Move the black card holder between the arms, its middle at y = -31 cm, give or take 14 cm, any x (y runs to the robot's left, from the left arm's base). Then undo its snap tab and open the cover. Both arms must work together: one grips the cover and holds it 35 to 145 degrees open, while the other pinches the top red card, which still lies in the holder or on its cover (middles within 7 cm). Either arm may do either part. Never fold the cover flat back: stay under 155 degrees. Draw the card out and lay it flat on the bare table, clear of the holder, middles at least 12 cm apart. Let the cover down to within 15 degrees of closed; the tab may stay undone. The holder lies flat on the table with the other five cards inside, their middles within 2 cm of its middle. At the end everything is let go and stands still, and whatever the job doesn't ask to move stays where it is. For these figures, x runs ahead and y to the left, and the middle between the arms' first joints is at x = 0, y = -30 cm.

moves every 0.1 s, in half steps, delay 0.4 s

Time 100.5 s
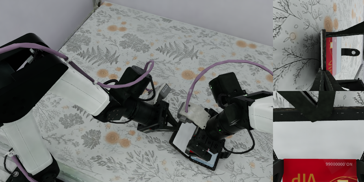C552 R539674343463591518546500589085 L529668349585553495550417475003

hold
hold
hold
hold
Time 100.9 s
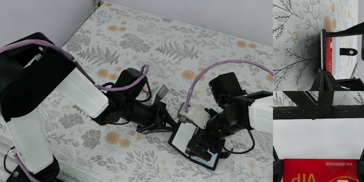C552 R539674343464591518546500589085 L529668349587549494546415477003

hold
hold
hold
hold
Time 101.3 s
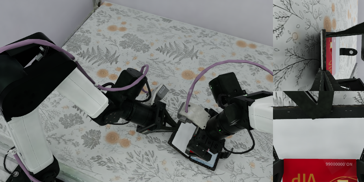C552 R539674343464591518546500589085 L529669349587548493546414477003

R499498503
hold
hold
hold
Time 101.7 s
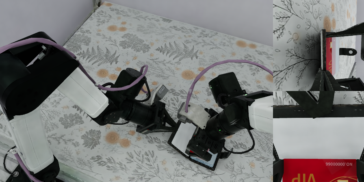C552 R539674343464591518546501589085 L529669349588548492545414477003

R488490508504498505500
R479484512507496510500
R469476518511492515500
R462470523513490520500
R450460531517488528500
R438450537522484534500
R428442539525482541500
R422434541529480544500
R426436540528480542500
R428436539527482541500
R428436539527482541500
R428436541527482541500
R430436540527482541500
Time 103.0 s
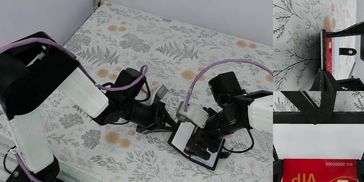C552 R538674343461590518545501589085 L529669349588547492545413478003

R429436538527482541500
R428436539526482539500
R429436538526482539500
R429436538526482539500
R429436538526482539500
R430436540526482539500
R429436538526482539500
R429438538526482539500
R430438540526482539500
R500500500500500500500
hold
hold
hold
L500502500500500496498
L500504500497500493498
L500504500497500493498
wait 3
